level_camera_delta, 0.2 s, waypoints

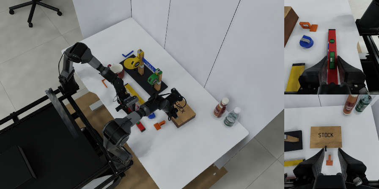R 168 1142 609, 43 86 27, 54 -1 -84, 40. L -54 1267 646, 37 77 -53, -82 0 -57, 28. Camera 1291, 0 85 52, 100 0 0

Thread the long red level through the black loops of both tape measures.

R500500500500500500501 L500503499501500500472
